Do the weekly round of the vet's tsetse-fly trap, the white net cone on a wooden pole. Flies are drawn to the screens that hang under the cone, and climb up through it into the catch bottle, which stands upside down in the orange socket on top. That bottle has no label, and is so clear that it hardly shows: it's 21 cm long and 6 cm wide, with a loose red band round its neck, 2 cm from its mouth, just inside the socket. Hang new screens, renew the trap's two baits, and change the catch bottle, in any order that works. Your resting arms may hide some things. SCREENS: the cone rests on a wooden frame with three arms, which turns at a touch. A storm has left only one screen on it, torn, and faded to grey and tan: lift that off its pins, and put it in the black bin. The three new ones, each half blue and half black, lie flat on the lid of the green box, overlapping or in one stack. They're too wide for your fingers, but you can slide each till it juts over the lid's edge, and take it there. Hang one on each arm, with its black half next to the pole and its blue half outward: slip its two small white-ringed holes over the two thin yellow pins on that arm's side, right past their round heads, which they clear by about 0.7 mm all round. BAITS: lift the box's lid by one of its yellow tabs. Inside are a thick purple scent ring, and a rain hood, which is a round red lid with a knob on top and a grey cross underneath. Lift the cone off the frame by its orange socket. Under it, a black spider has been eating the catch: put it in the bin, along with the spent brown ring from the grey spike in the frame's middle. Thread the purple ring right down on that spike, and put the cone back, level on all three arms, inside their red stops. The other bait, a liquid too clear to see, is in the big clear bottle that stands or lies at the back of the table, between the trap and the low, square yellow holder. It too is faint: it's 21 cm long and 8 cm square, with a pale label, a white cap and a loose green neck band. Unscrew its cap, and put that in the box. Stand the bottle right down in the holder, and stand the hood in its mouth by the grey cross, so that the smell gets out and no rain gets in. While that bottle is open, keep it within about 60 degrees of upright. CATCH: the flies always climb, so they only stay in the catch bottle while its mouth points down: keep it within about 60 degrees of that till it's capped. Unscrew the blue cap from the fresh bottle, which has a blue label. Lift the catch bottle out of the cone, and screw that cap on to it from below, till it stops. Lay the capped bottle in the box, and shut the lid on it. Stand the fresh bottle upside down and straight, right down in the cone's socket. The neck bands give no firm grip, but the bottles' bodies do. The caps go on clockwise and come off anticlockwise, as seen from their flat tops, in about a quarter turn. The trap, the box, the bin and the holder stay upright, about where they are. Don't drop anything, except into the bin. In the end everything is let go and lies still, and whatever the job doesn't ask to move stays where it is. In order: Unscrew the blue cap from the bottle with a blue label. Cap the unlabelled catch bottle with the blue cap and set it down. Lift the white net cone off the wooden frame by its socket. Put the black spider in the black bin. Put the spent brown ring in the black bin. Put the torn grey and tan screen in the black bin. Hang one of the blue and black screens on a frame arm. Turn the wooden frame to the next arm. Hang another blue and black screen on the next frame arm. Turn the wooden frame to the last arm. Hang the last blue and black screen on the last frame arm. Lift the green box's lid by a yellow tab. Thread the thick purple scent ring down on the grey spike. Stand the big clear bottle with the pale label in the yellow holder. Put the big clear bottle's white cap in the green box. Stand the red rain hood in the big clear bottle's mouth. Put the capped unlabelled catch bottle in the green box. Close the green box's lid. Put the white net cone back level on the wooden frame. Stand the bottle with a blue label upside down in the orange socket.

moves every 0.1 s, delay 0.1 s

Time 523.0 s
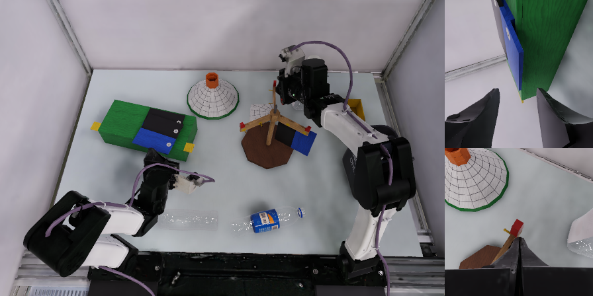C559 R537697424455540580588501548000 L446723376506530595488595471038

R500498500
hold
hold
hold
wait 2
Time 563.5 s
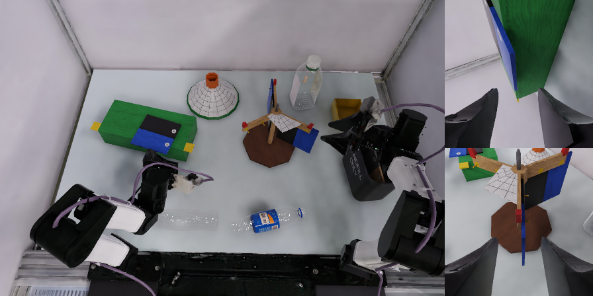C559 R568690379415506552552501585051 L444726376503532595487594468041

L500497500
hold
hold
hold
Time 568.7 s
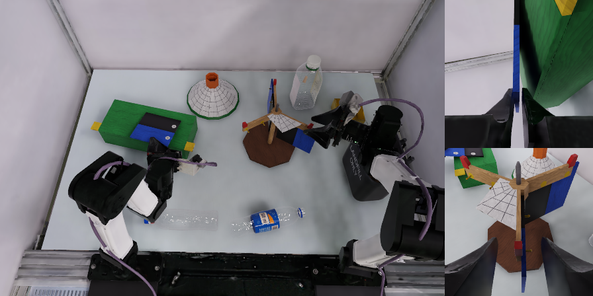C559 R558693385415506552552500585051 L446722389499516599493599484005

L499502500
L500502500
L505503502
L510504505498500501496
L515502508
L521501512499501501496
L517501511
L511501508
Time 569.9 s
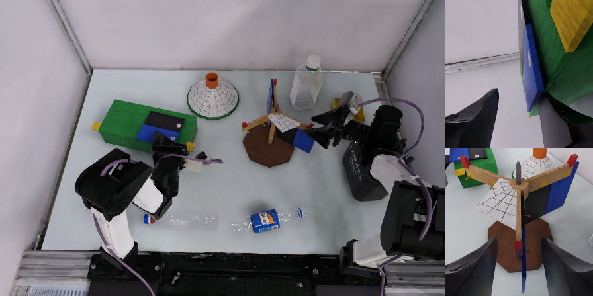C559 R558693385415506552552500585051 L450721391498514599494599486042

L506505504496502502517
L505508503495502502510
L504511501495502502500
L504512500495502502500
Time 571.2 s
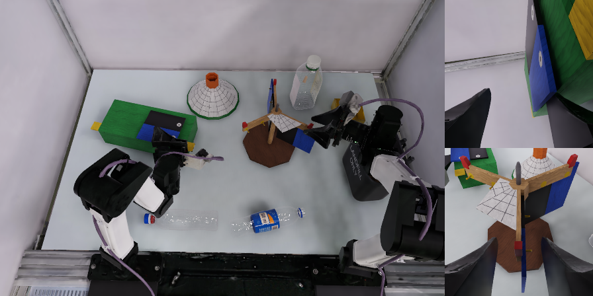C559 R558693385415506552552500585051 L450720392498513599494599487053

L499509497496502501460
L497495499502499499480
L496491500504498498486
L497488501505498498493
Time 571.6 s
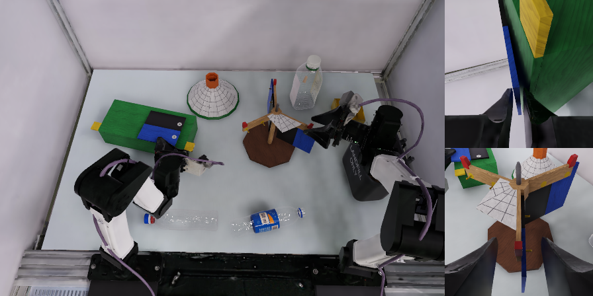C559 R558693385415506552552500585051 L451725391501521598491597479008

L497489501505498498494
L497491501504498499494
L498494500503498499495
L498497500
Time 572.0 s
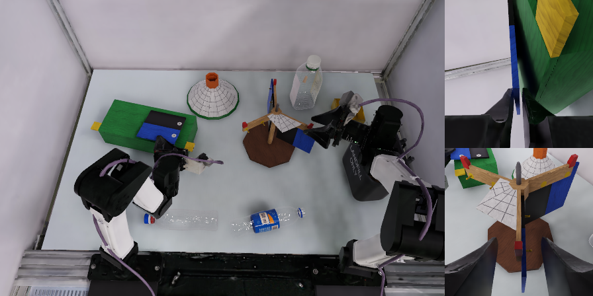C559 R558692385415506552552500585051 L451723392501517598493598483006

L498499500
hold
hold
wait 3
L497499492
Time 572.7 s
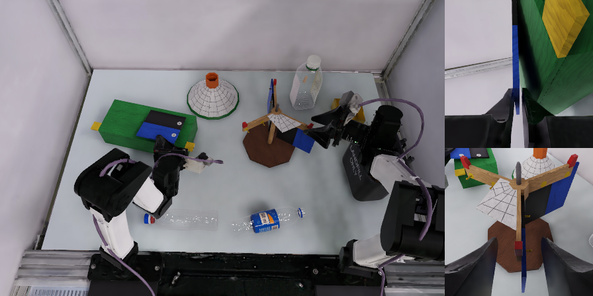C559 R558692385415506552552500585051 L451723392501516599493598484005

L496499485
L496499479
L497500478499501501496
L501501485
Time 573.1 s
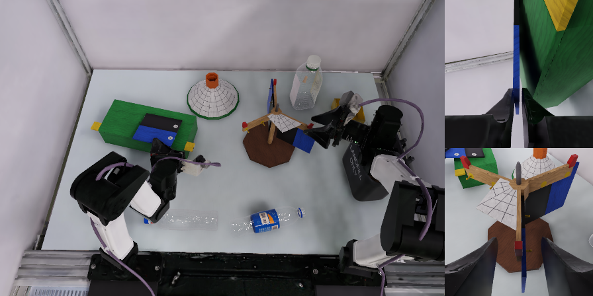C559 R558692385415506552552500585051 L448722388498516599493598484005

L503501492
L504501498499502500540
L505501499499502500540
L505501499499502500540
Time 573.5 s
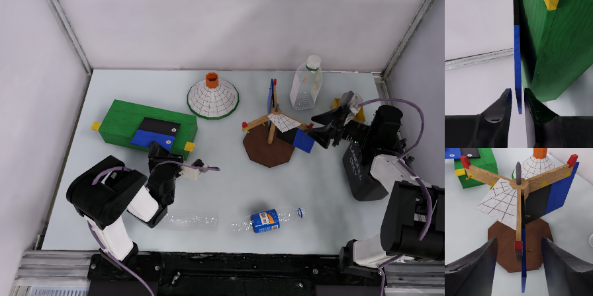C559 R558692385415506552552500585051 L447722385498517599493598483026

L506498500500502499521
L506497501501502499517
L504497501501502499509
L503498501
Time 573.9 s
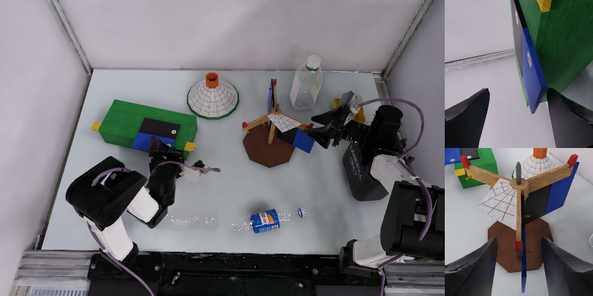C559 R558692385415506552552500585051 L448722384499518598492598482062

L502499501
L502499501
L503499506
L502498510
L502498510
L503498509
L502499508
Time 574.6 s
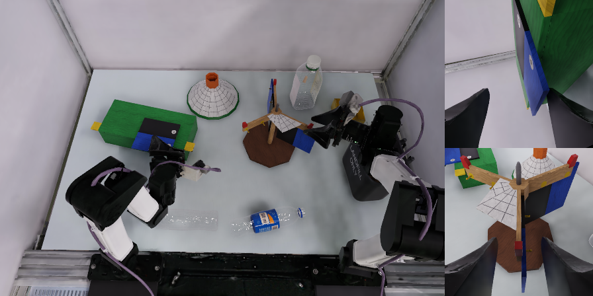C559 R558692385415506552552500585051 L449722385500517599492598483062

L501500507
L501500507500499500460
L500500507500499500460
L500501505500499500460
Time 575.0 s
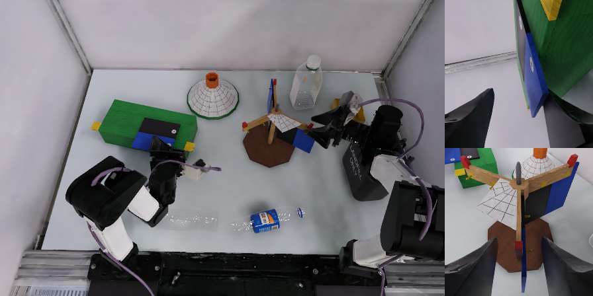C559 R558693385415506552552500585051 L449722386500517599493598483037

L499502503500499500477
L500502501500500500481
L500499501500500500495
hold
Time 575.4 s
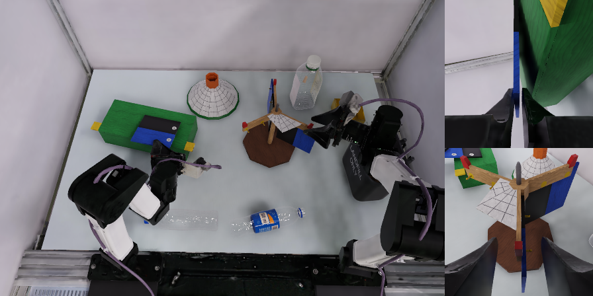C559 R558693385415506552552500585051 L449722387499517599493598483005

hold
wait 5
R500500500500500500460 L499493497496500503496
R500500500500500500460 L498485495492500505496
R500500500500500500460 L499464497496500502496
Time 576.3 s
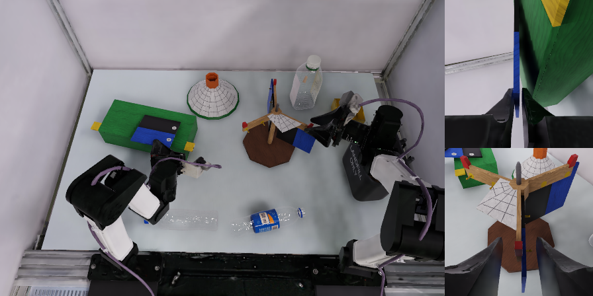C559 R558693385415506552552500585026 L449721387499518598492598482005

R500500500500500500487 L501447501503500498496
R500500500500500500492 L502465502
R500500501500500500492 L501488501
R500500501500500500492 L513511497492507490496
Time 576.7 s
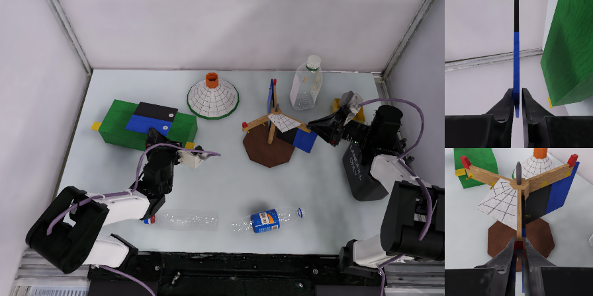C559 R558693385415506552552500585008 L449705387500514599495599486005

L525515493488513477496
L536500486489518464496
L543485481491520456496
L549479473489522454496
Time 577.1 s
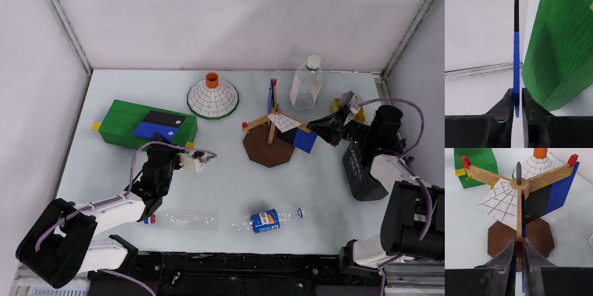C559 R558693385415506552552500585008 L454708383514523596510597476005

L554482467485524455496
L557487460480526457496
L560490454477528459496
L562491452475528460496
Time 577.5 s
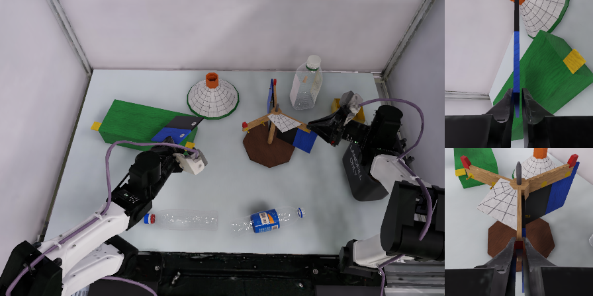C559 R558693385415506552552500585008 L467699374542520588542582461005

L563490452473528461496
L563490460471527462496
L562489467470526463496
L557499485470520466496
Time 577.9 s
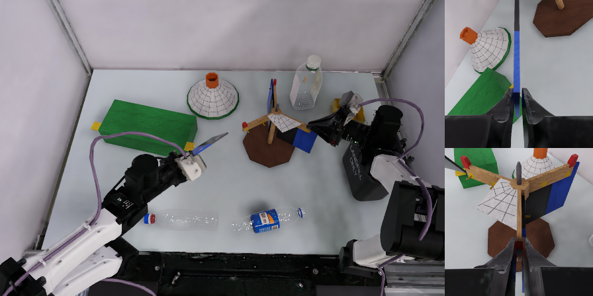C559 R558693385415506552552500585008 L483697360569521570553551432005

L553507500470516469496
L547518515475510476496
L542518525482506481496
L539507527492505486496
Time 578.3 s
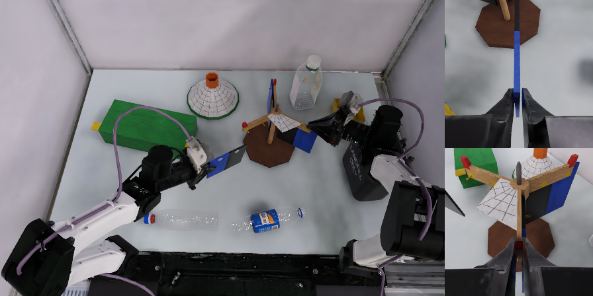C559 R558693385415506552552500585008 L495709359580529552551511415005

L537495527500504488496
L528482521505503489496
L520478512507503491496
L513478506507503492496
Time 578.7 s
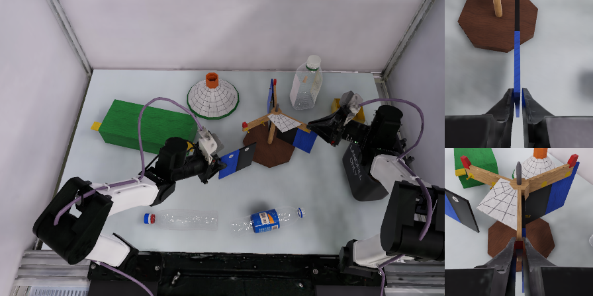C559 R558693385415506552552500585008 L503715365582530548551499414005

L511480504507503494496
L510483503506502494496
L510484503506502495496
L508486504505502495496
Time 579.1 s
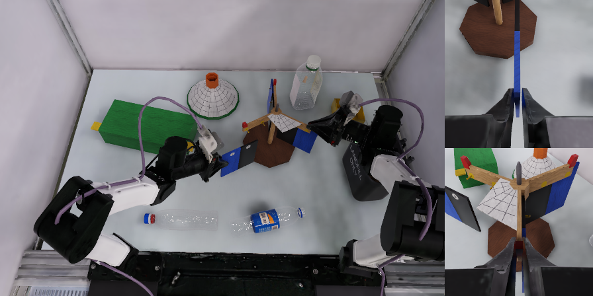C559 R558693385415506552552500585008 L504713366583527548550499414005

L507490502504502497496
L504495501
L502499499
hold
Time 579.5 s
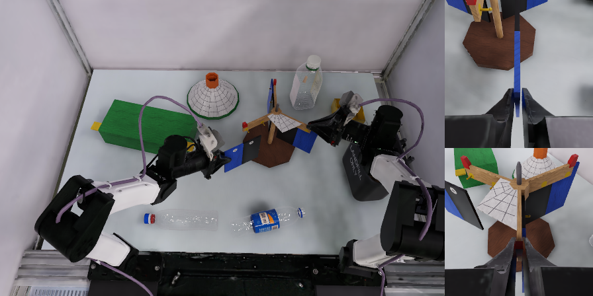C559 R558693385415506552552500585008 L505710367585522548549501413005

L500502500
L499502500
L499502500
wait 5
L505501506
L510501512
L516501517
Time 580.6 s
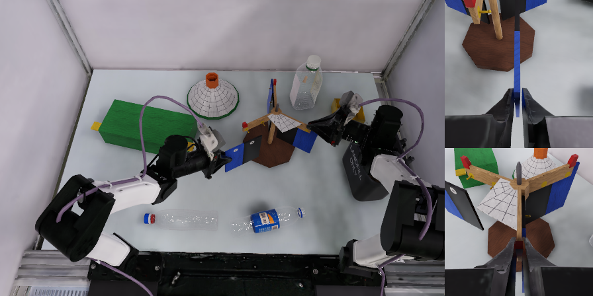C559 R558693385415506552552500585008 L506709367585522548549501413005

L517502517
L517501517
L517500518499498500496
L516499519
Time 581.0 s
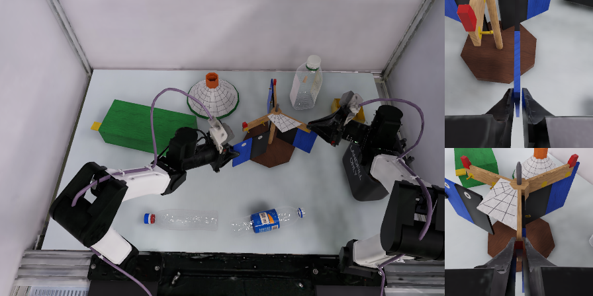C559 R558693385415506552552500585008 L513709372586522546547501412005

L515499519
L509501512499497501496
L503504506498497501496
L499505502498497501496
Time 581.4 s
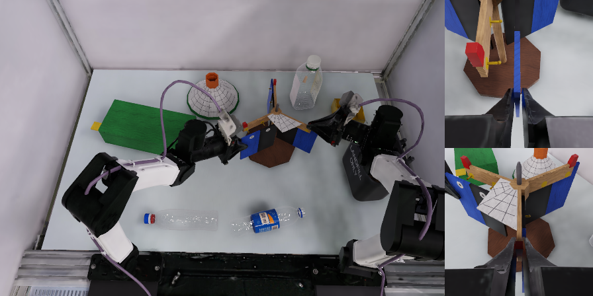C559 R558693385415506552552500585008 L518708377586521546547502412005

L497506502498498501496
L497505502498498501496
L498505502498498501496
L497505502498498501496
L498504501
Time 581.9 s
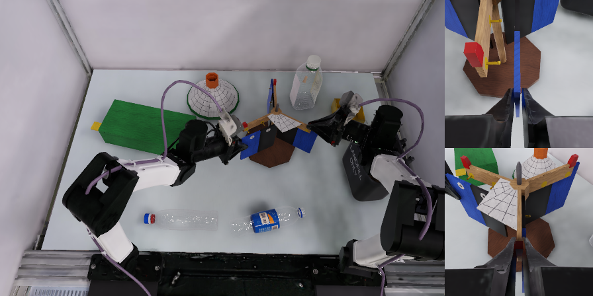C559 R558693385415506552552500585008 L518708377586521546547501412005

L498502501
hold
hold
hold
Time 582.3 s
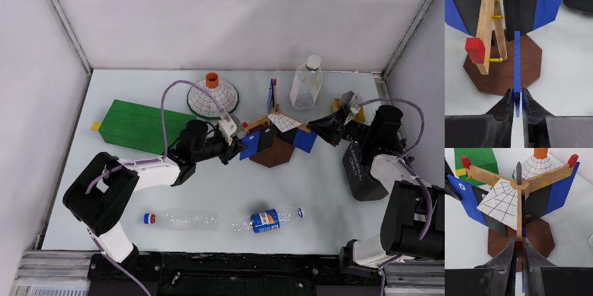C559 R558693385415506552552500585008 L518709377585523547548500412005

hold
L498498504
L495495508501499500496
L495495507
L496495507
L497497504
L499496503
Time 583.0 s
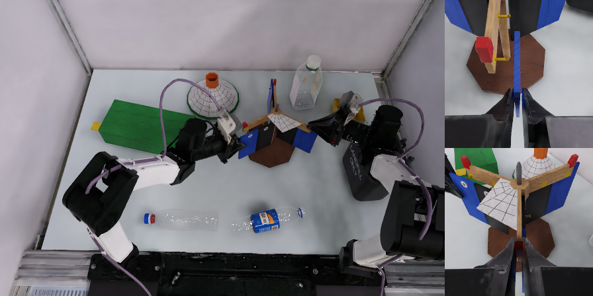C559 R558693385415506552552500585008 L517709378585523548549500413005

L499496503
L499496503
L499496503
L499497502
L500498500
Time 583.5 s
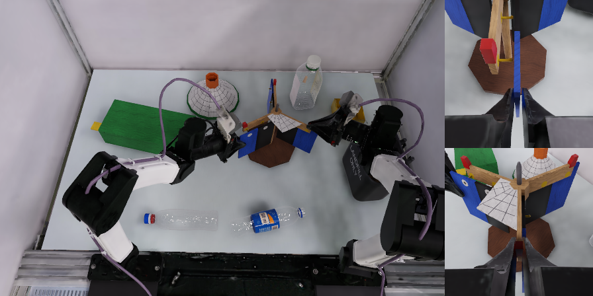C559 R558693385415506552552500585008 L516708379584523549550500413005

hold
hold
hold
hold
hold
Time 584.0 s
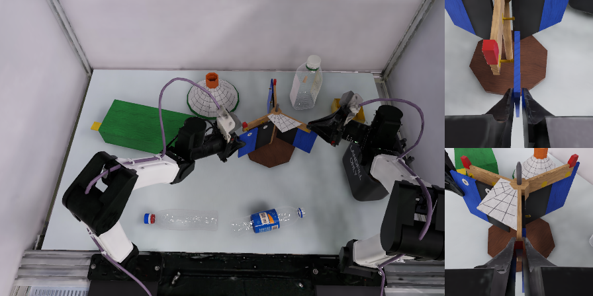C559 R558693385415506552552500585008 L516708379584523549550501413005

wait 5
L499499501
L498500502499501500496
L497499504
L497499506
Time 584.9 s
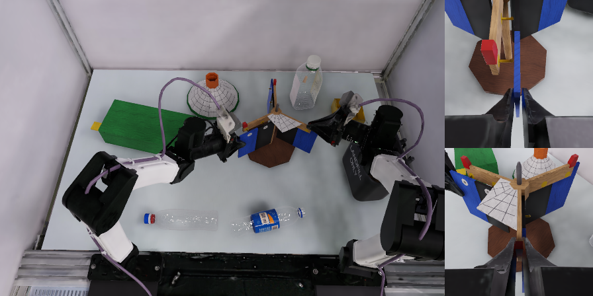C559 R558693385415506552552500585008 L516708379585522548549501413005

L498499506
L498500506
L498501504
L498501504
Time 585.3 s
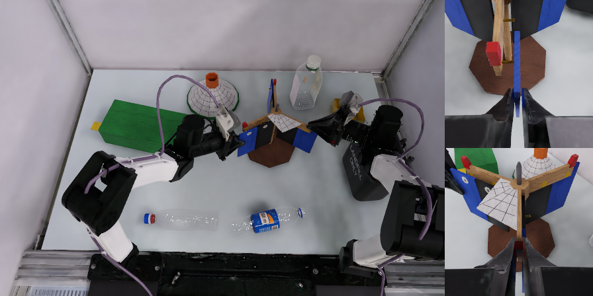C559 R558693385415506552552500585008 L516708380586522546548500412005

L498501504
L498501504
L499501504
L499501504
L499501504
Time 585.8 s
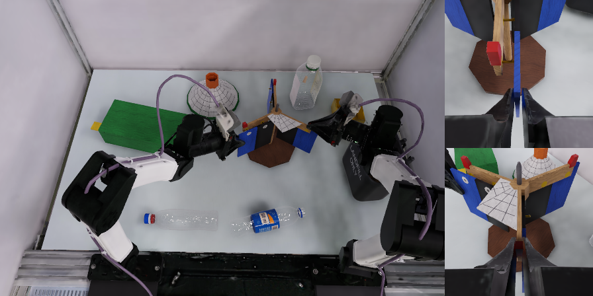C559 R558693385415506552552500585008 L516708380586523546547500412005

L499501503
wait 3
L500501501
L499501502
L498501503501499500496
L497501504
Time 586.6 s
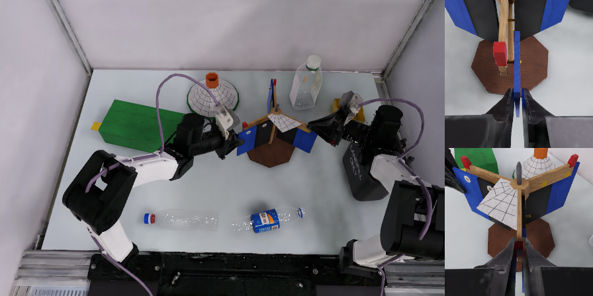C559 R558693385415506552552500585008 L515708381585523547548500412005

L498501504
L499501502
hold
hold
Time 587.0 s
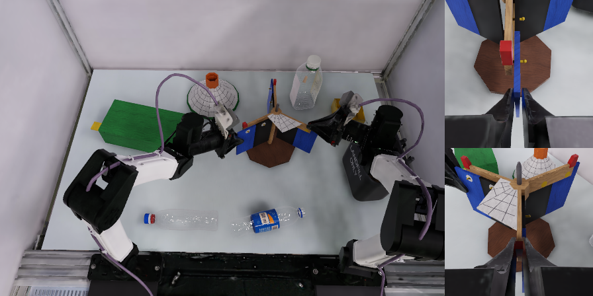C559 R558693385415506552552500585008 L515708382585523548549501413005

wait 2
L500499500500500500518
L500500500500500500518
L500500500500500500517
hold
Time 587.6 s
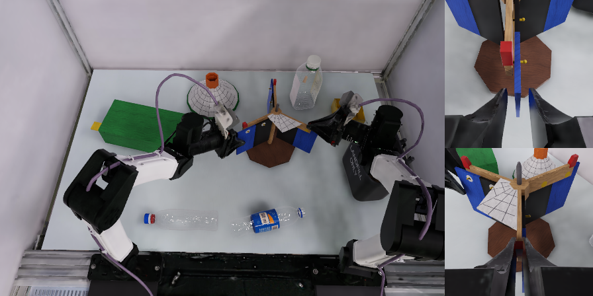C559 R558693385415506552552500585008 L515708382585522548549501413021

hold
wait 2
R500500500500500500538
R500500500500500500538
R500500499500500500533
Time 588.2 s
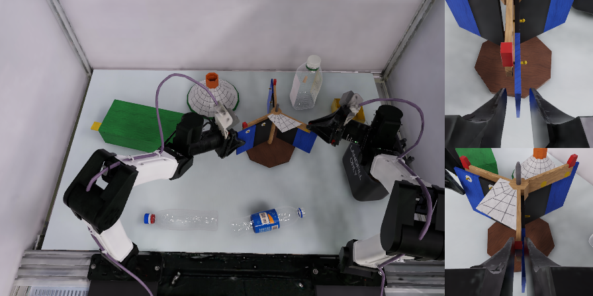C559 R558692386415506552552500585028 L515708382585522548549501413022

R500501498
R500502498
R500502498
R500501498
R500501498
R499501498
R500501498 L487502491500501500500
R500501498 L474502482500502500500
R499501498 L463503477500501500500
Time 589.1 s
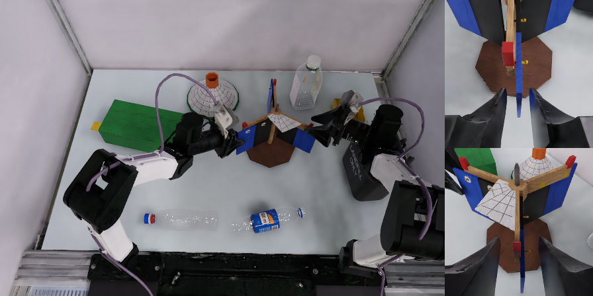C559 R558692386415506552552500585045 L514708382584523548550501413022

R500501498 L461498474500501500500
R509501487498497500500 L477495479
R518500477496495500500 L490499483500504499500
R535502475493501500500 L489515492507497512500
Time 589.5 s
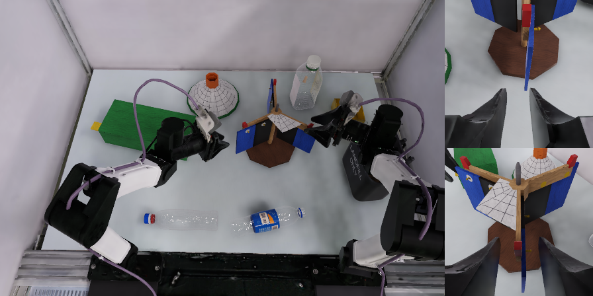C559 R559693385415506552552501586045 L503706380583521552553503415022

R547501479492508499500 L480527500516488525500
R530490490490513492500 L476529499524484534507
R508481499487515486500 L475526495529484538507
R477469512484516480493 L473520492532486539508
